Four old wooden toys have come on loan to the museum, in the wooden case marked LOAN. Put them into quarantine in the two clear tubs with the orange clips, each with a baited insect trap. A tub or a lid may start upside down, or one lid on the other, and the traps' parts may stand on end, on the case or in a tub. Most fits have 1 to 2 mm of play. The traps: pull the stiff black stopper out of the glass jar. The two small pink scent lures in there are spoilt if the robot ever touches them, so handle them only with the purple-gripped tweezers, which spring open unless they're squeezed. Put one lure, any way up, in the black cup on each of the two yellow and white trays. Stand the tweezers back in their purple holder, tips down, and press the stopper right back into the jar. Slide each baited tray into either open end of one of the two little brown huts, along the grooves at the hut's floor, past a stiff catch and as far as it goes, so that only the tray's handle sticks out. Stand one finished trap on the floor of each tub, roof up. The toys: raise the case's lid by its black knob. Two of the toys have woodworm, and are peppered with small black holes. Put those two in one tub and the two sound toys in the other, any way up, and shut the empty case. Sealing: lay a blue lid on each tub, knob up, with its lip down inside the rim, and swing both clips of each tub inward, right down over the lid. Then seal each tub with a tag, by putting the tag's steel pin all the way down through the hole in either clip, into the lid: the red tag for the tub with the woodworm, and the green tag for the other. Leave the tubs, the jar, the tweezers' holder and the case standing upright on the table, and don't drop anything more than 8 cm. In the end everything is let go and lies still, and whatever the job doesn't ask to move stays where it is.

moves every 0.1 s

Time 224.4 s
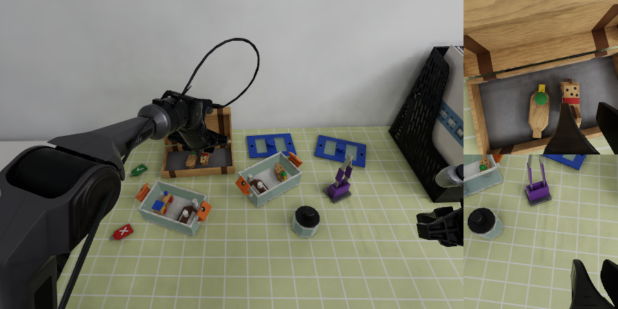C548 R581603308495582557600500509021 L479626376509591539599497484028

L498496501
L498496501
L498496501
L498495501
L498496501
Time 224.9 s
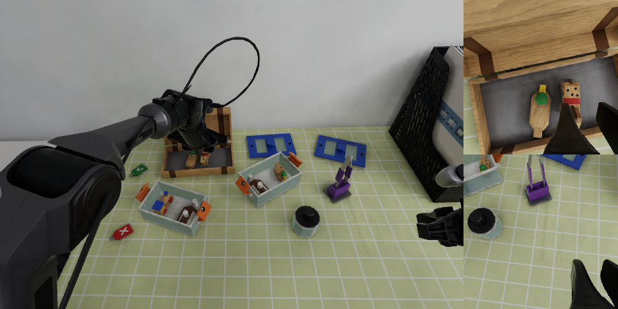C548 R581603308495582557600500509021 L479625376508592539599498484028

L499497500
hold
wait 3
L500506504
L500511506501499499500
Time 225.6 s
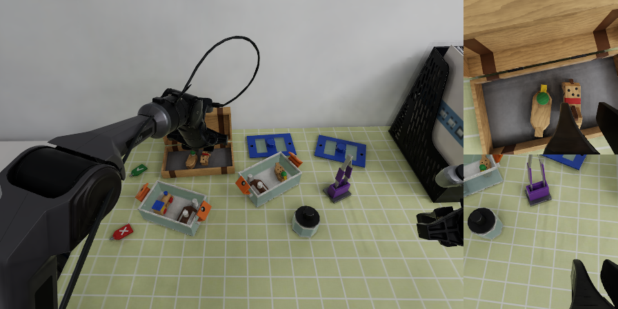C548 R581603308495582557600500509021 L479625376508592539599498485028

L500515507
L500516508
L499513507
L499511507
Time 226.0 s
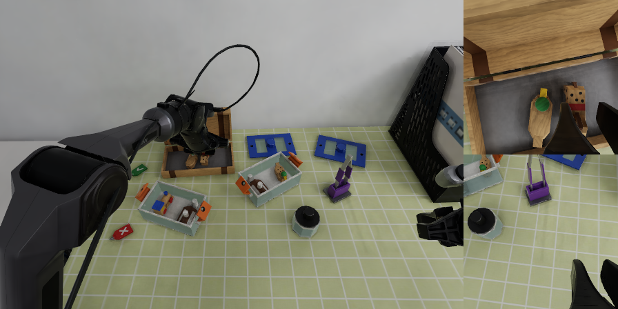C548 R581603308495582557600500509021 L479630377508592539599498485028

L499509507
L499509507
L499509508
L499508508
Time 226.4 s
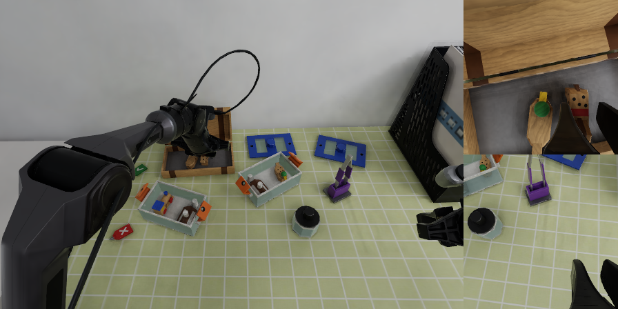C548 R581603308495582557600500509021 L479632378508592538599498485028

L499505507
L498503506
L498501505
L498501505
L498501505
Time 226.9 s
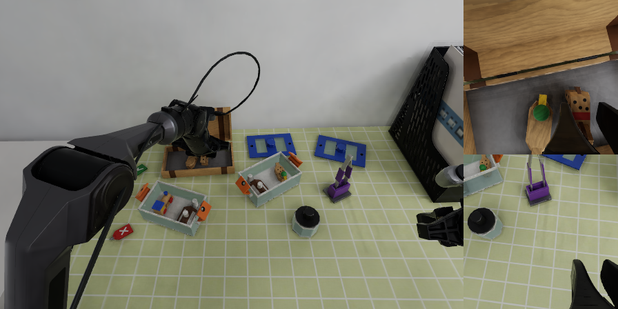C548 R581603308495582557600500509021 L480633378508592539599498485028

L498501505
L498501504
L499500502
hold
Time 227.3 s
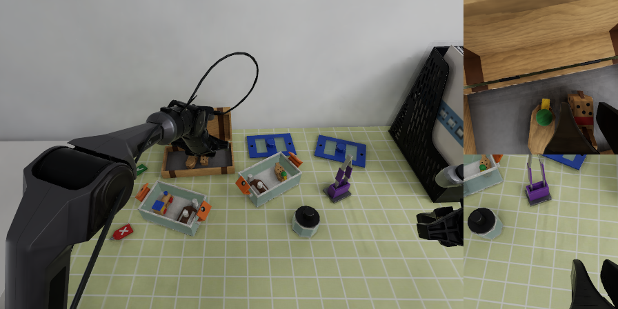C548 R581603308495582557600500509021 L479633379508591540599498485028

hold
hold
L500500500500500500484
L500500500500500500484
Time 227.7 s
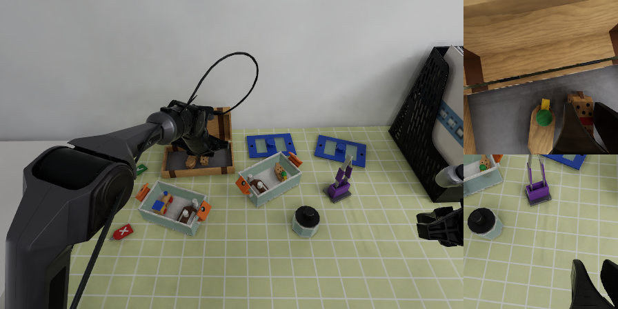C548 R581603308495582557600500509021 L479633379508591540599498485019

L500500500500500500491
L500500500500500500495
L500500500500500500495
L500500500500500500495
L500500500500500500505
hold
L500489499
L499478499
L502465497
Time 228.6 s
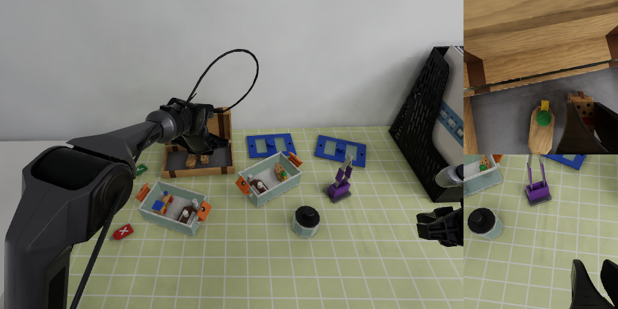C548 R581603308495582557600500509021 L479631380508591540599498485017

L505456494
L517460489
L528469483498502500500
L534478481498503500500
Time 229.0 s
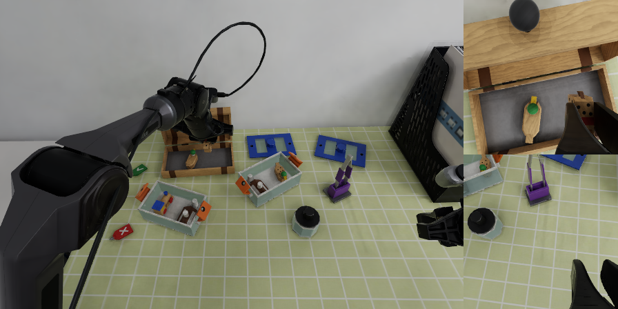C548 R581603308495582557600500509021 L484619378509591541599498484017

L538483479498503500500
L538484480
L536485481499502500500
L538488481
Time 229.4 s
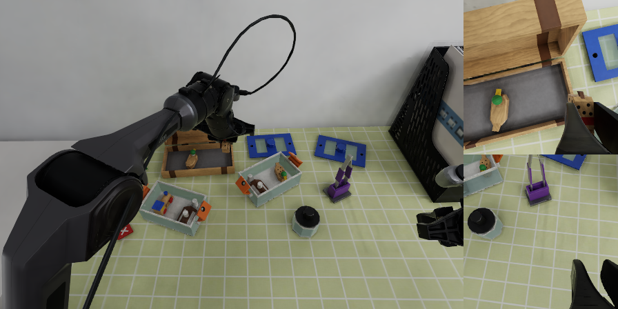C548 R581603308495582557600500509021 L496615373510591541598497481017

L539493480499502501500
L537496480
L537503479498502501500
L535507480498502501500
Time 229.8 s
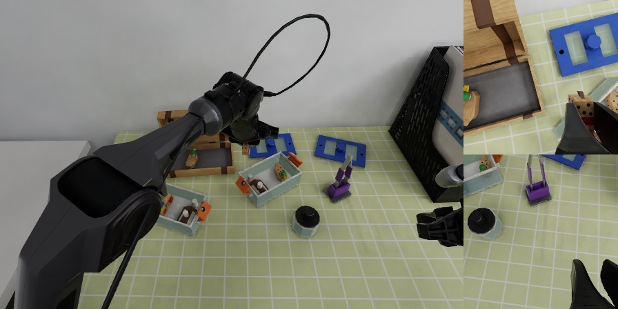C548 R581603308495582557600500509021 L509613368512590541598498478017

L531508482
L524507485
L517509488498500501500
L513511491
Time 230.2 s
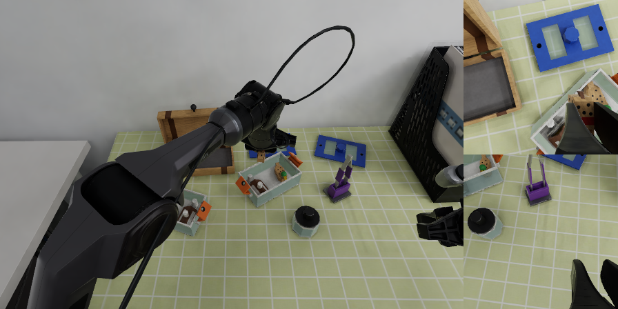C548 R581603308495582557600500509021 L517615365512590541597498477017

L510512492
L509511493499501501500
L509508493
L509507494
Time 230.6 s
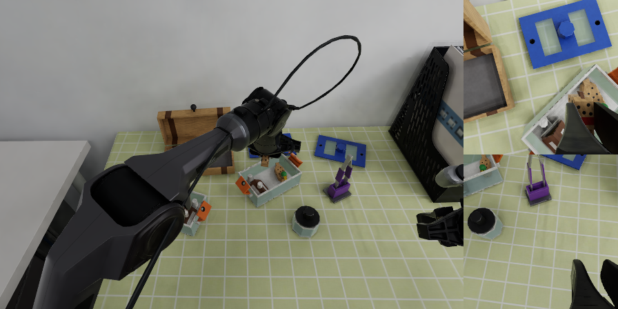C548 R581603308495582557600500509021 L520618363512591541597498476017

L508509494
L508510494
L507509495
L505507495
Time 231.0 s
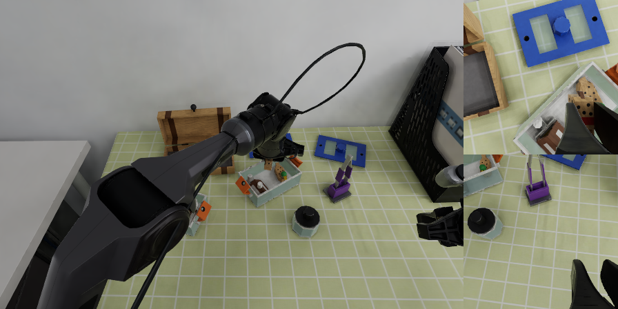C548 R581603308495582557600500509021 L521620363512591540597498476017

L504504496
L503502496
L502502497
L502502497
L502502497
L502502497
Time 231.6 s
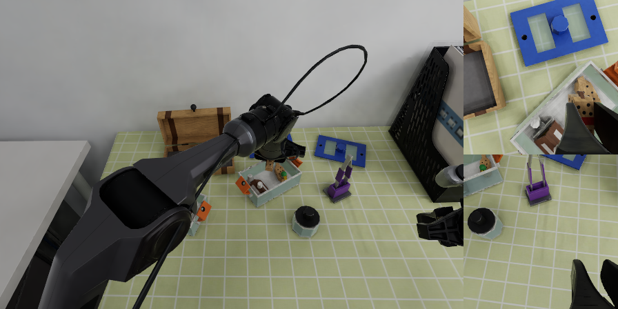C548 R581603308495582557600500509021 L522620362512591540597498476018

L501502498
L500502499
L499501499
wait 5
L500502499
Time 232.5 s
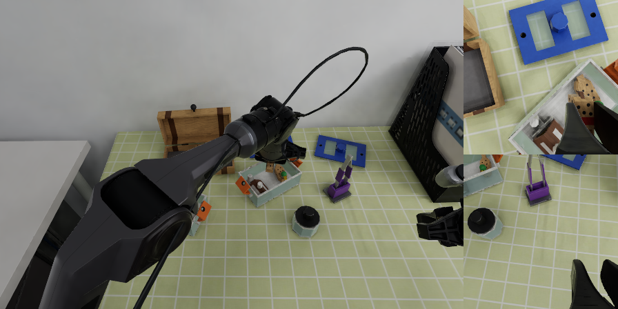C548 R581603308495582557600500509021 L522621362511591540597499476018

L499505499499501501500
L499507499
L500507500
L501509500
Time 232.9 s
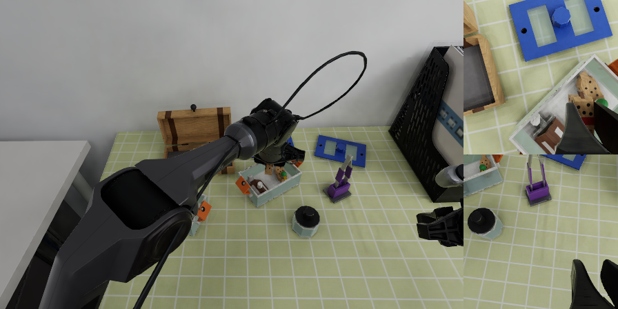C548 R581603308495582557600500509021 L522623361511592539597499476018

L501510501
L501510501
L501510501
L501510502
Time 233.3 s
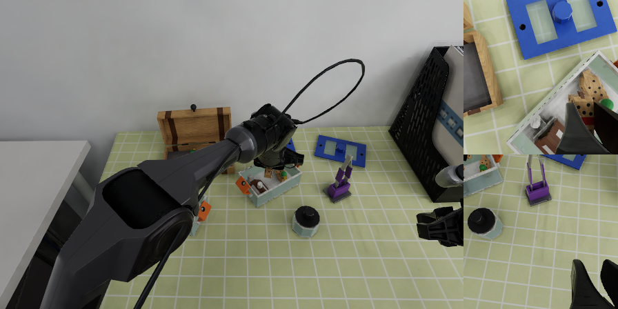C548 R581603308495582557600500509021 L522626361511592539597499475018

L502510502
L502508501
L501508501
L501508501
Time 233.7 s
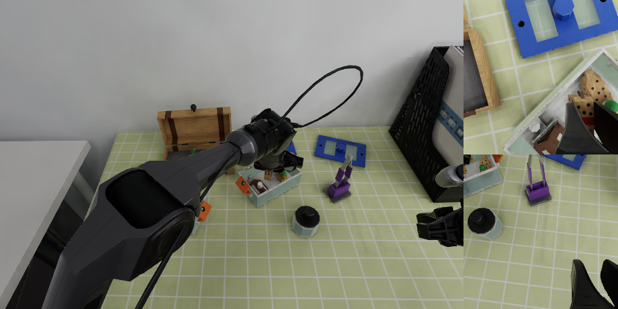C548 R581603308495582557600500509021 L522628361511592539597499475018

L501509501
L501510501
L501511501
L502511501
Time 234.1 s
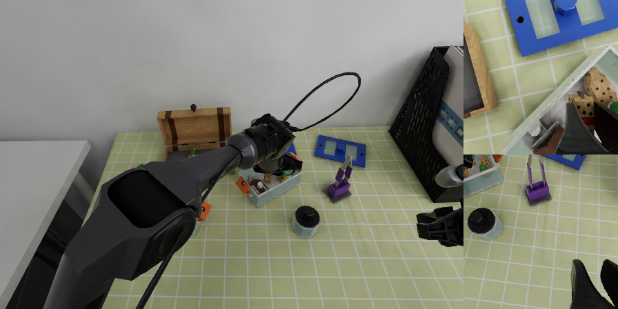C548 R581603308495582557600500509021 L522631361511592539597499475018

L502510501
L502507501
L501506501
L501507501
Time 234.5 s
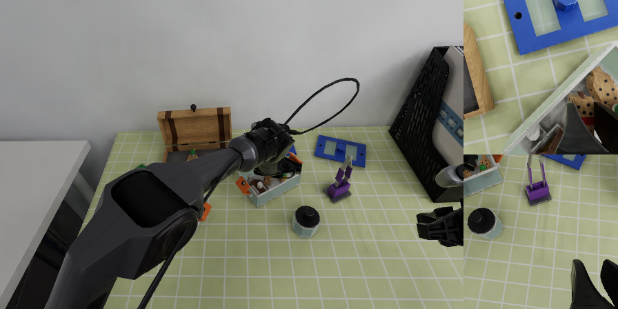C548 R581603308495582557600500509021 L522633361511592539597499475018

L501506501
L501504501
L501502501
hold
hold
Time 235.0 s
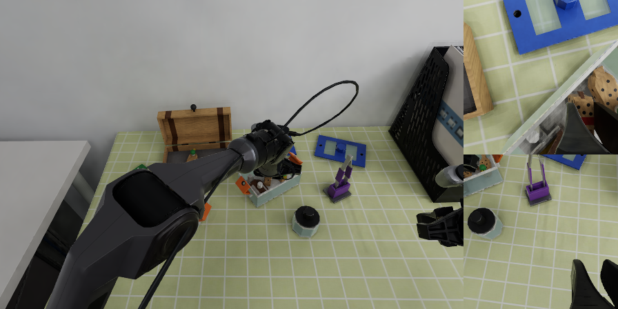C548 R581603308495582557600500509021 L522634361511591539597499475018

L501501501500500499514
L500501501500500500506
hold
hold
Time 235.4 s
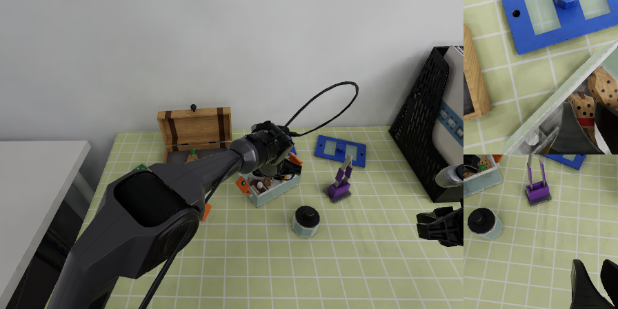C548 R581603308495582557600500509021 L522635361511591539597499475024

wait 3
L499482496
L498465492
L491454492499499500500
L486448494
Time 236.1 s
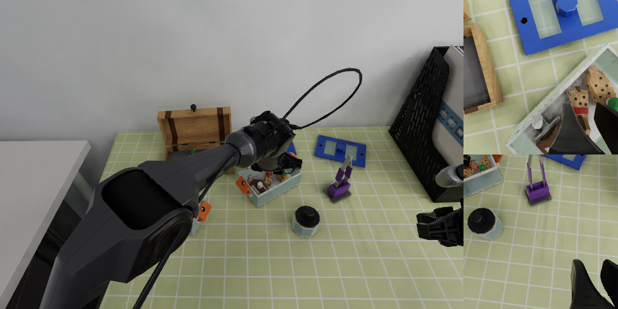C548 R581603308495582557600500509021 L521626360510591539597500476024

L475465501
L464483508499498499500
L459497512499497500500
L458503513499497500500
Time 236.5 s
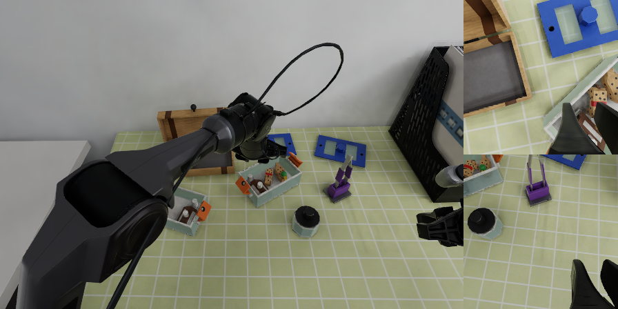C548 R581603308495582557600500509021 L510621362509592538598500478024

L460502514
L463500514501498499500
L462499514
L461499514501498498500
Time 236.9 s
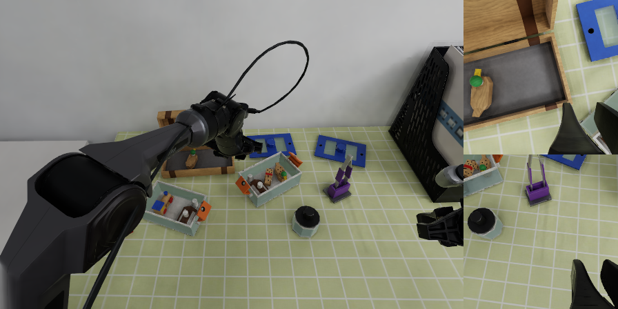C548 R581603308495582557600500509021 L497622367508592538598500480024

L462500514501498498500
L461500514
L462500514501498499500
L465499513
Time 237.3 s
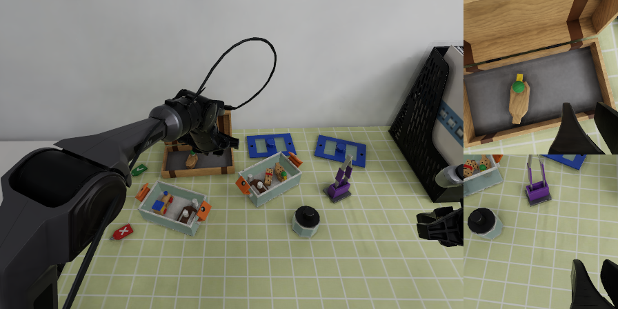C548 R581603308495582557600500509021 L484624372507592538599499483024

L476498509
L480498507501499499500
L482498506
L483498506
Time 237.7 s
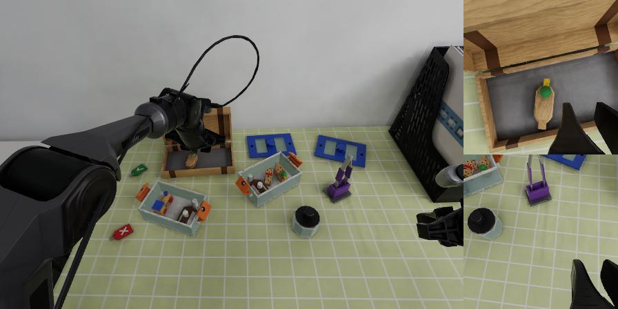C548 R581603308495582557600500509021 L477624375507592539599500484024

L485498506501499499500
L487499505
L490499504
L491499503500499499500
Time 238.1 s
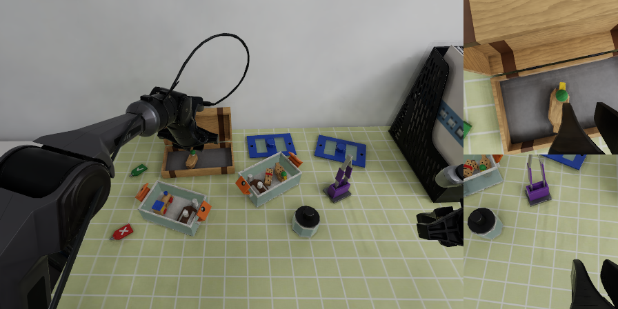C548 R581603308495582557600500509021 L473624376506592539599500485024

L491500503
L491500503
L492500503
L496500502
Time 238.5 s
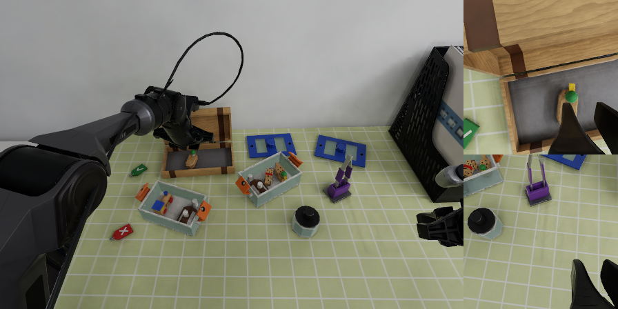C548 R581603308495582557600500509021 L470624377506592539599500485024

L498500501
hold
hold
L500507504501502498500
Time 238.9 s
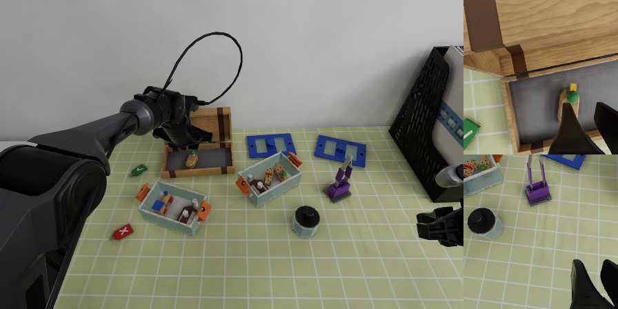C548 R581603308495582557600500509021 L470624377507592539599499485024

L500512506501504498500
L501516507501505499500
L501516505500505499500
L501512503500504499500
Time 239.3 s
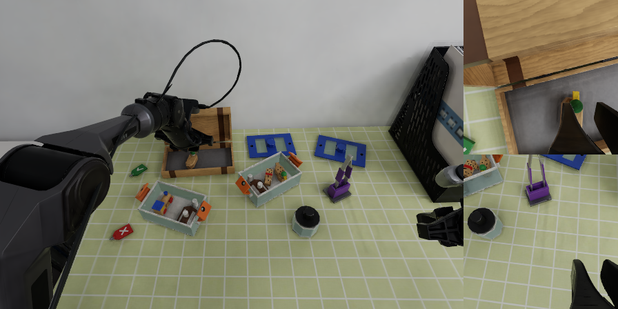C548 R581603308495582557600500509021 L470628379510591539598498480024

L500510503
L500509503
L500510503
L500510503
